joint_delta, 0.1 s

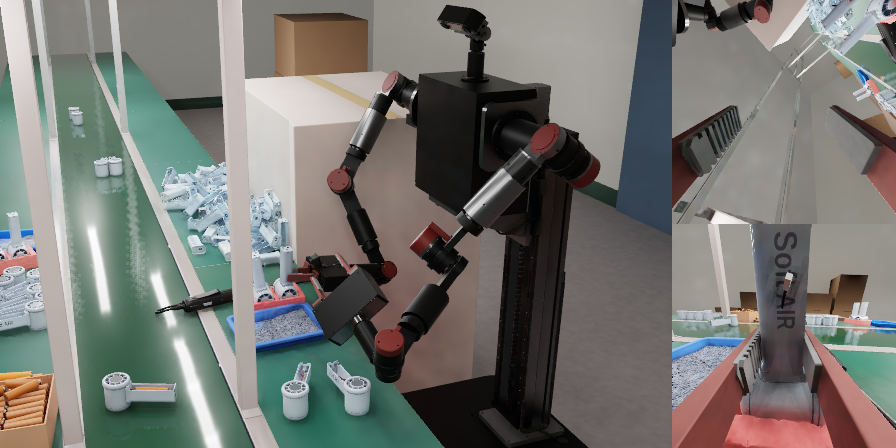R joints -57 99 -52 -51 145 -106 -40, 429 -154 90, 99 6 13, 5 -100 4, 29. L joints -127 -104 32 -55 -61 123 -128, 441 185 242, 8 -94 33, 69 -18 -70, 70. Camera 943 1615 903, -32 -88 -34, -94 34 0

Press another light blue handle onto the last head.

R510497501478500490494471 L500500500500500500500501
